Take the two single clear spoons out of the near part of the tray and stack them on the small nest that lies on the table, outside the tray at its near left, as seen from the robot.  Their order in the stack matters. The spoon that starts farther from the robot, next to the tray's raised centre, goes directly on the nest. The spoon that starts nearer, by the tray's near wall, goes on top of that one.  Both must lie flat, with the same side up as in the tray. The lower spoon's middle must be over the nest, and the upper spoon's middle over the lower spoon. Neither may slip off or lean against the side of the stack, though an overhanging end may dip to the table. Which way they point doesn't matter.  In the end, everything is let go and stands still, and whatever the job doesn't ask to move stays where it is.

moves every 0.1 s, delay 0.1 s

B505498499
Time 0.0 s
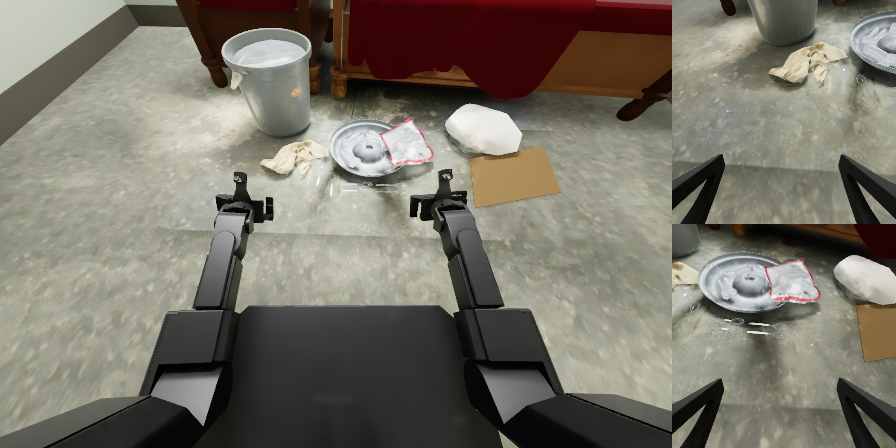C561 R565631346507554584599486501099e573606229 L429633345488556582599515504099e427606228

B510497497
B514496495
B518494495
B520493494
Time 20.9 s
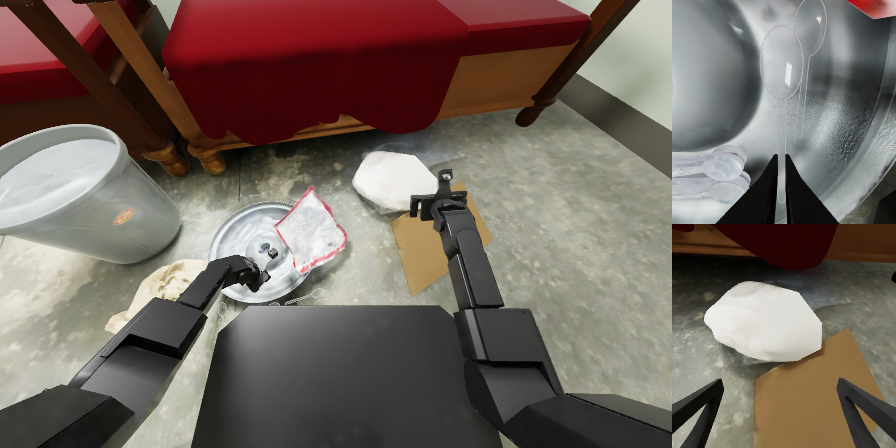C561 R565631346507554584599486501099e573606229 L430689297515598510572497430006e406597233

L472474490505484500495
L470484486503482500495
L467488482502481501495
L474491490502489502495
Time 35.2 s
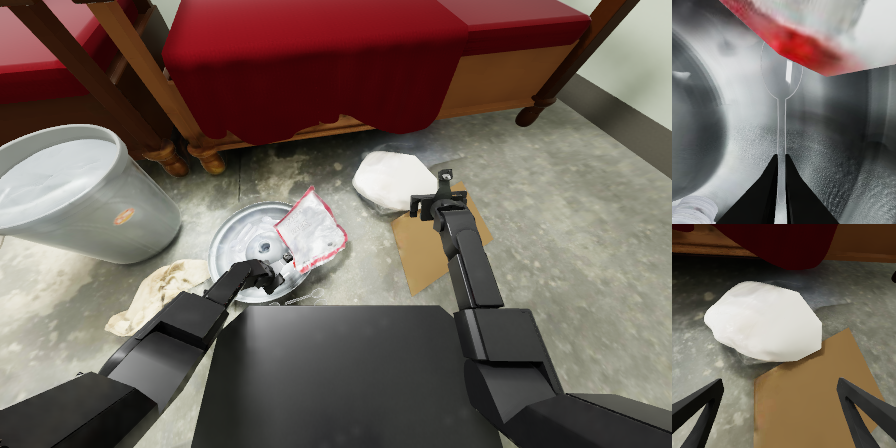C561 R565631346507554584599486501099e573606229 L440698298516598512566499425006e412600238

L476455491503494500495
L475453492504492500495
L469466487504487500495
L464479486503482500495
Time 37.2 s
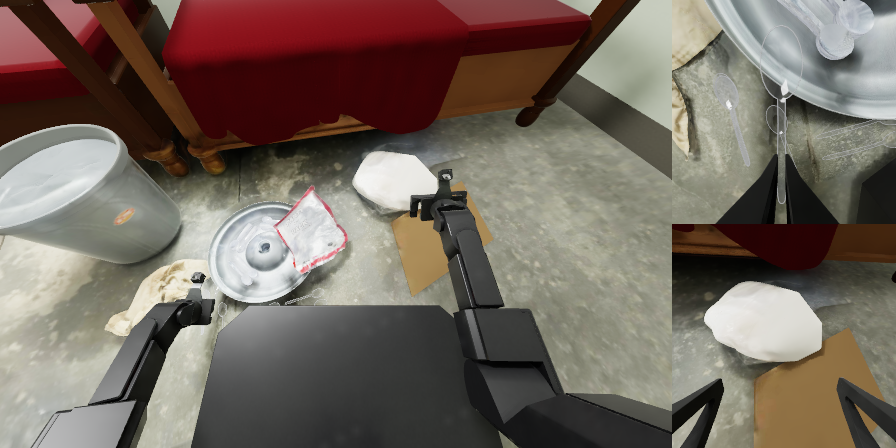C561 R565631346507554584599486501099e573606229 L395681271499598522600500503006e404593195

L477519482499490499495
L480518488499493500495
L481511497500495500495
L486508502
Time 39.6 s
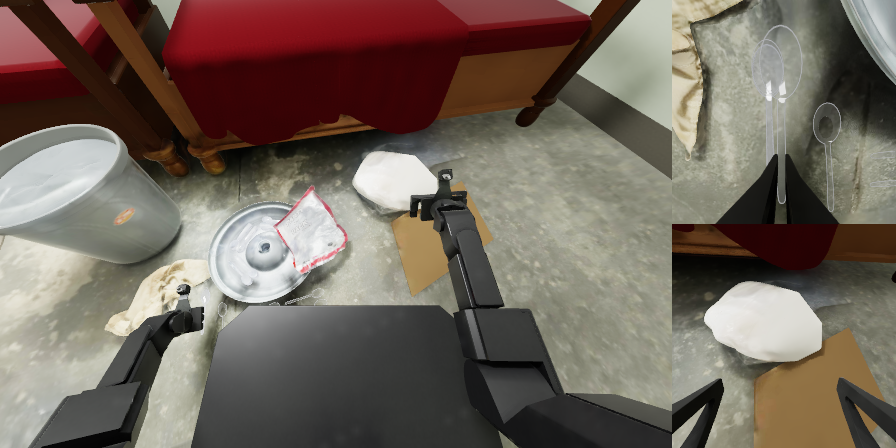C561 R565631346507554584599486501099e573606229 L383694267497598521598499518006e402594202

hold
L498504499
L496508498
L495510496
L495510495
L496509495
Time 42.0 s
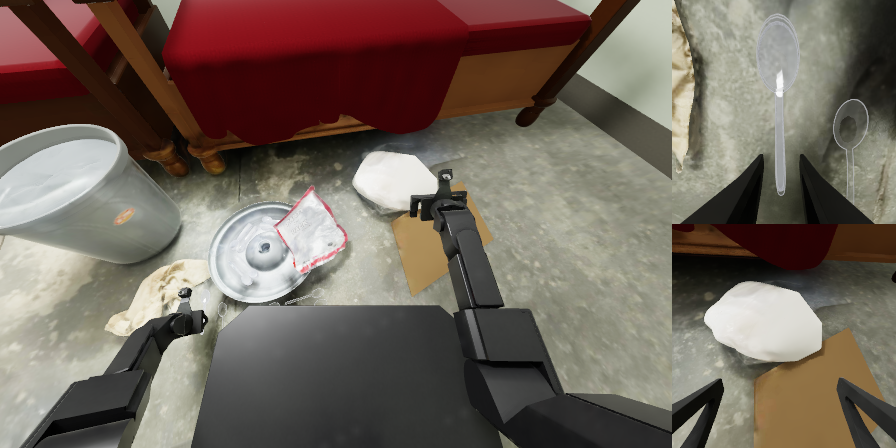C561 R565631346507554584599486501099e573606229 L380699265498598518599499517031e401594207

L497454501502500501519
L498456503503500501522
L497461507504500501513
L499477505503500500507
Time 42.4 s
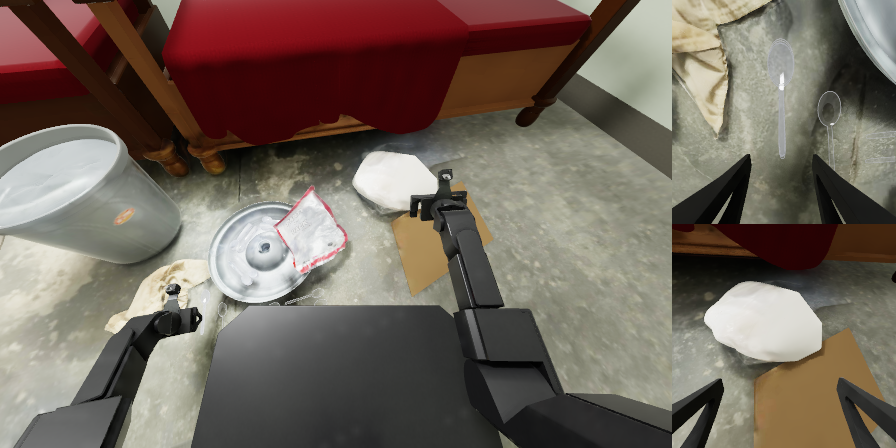C561 R565631346507554584599486501099e573606229 L380686264497598518599500517052e401591197

L498490501
L498497497
L498499496
L498499496
L498499495
L499499496
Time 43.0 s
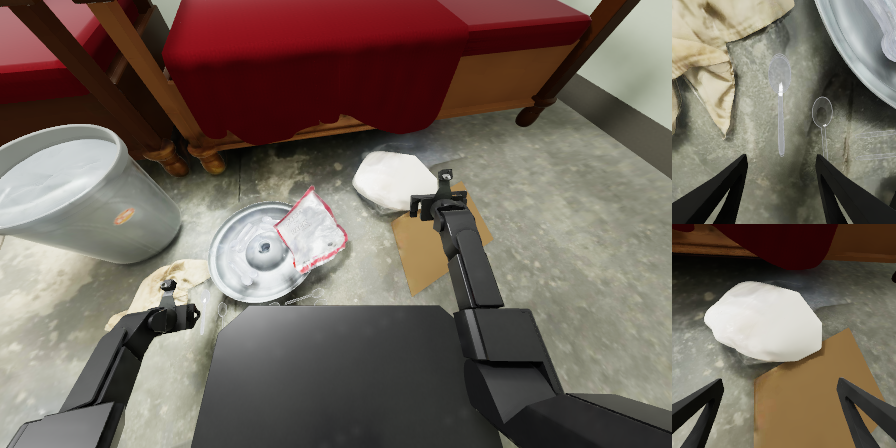C561 R565631346507554584599486501099e573606229 L380681266497598520599499516059e400590194

L500499498
hold
hold
hold
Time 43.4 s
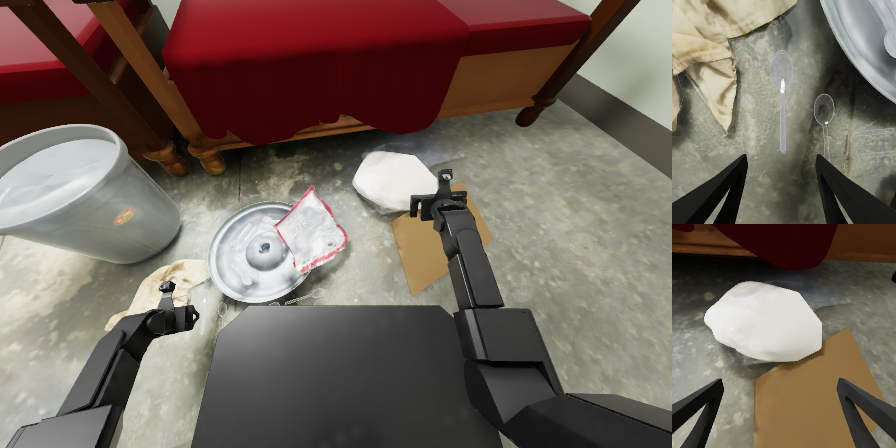C561 R565631346507554584599486501099e573606229 L379681265497598520599499517059e400590194

hold
hold
hold
hold
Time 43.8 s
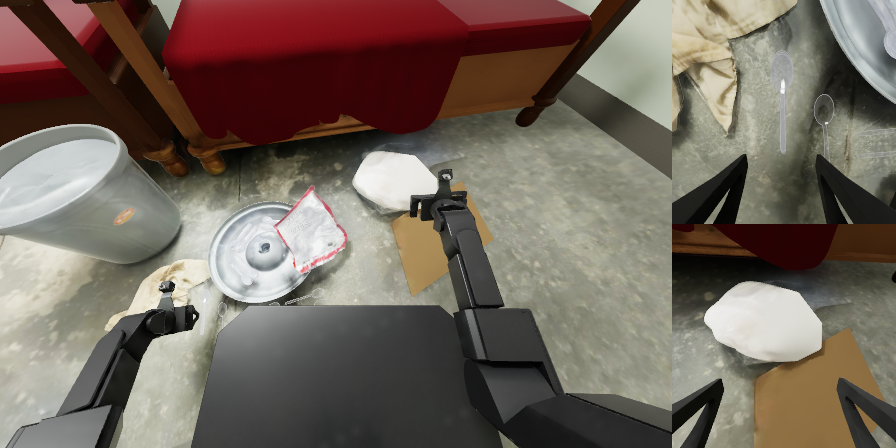C561 R565631346507554584599486501099e573606229 L379681265497598520599499517059e400590194

hold
hold
hold
hold
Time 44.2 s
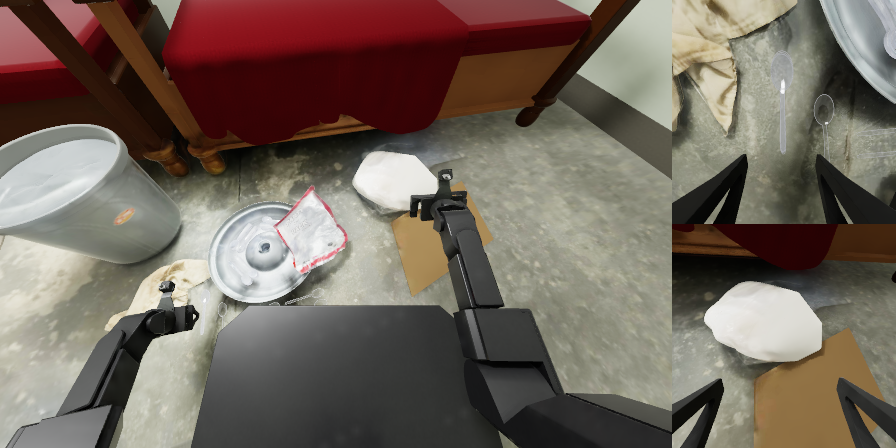C561 R565631346507554584599486501099e573606229 L379681265497598520599499517059e400590194

hold
hold
hold
hold
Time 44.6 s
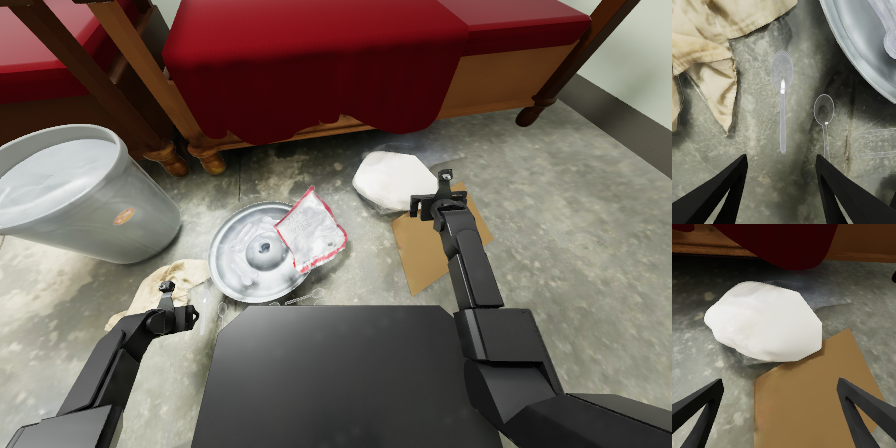C561 R565631346507554584599486501099e573606229 L379681265497598520599499517059e400590194

done
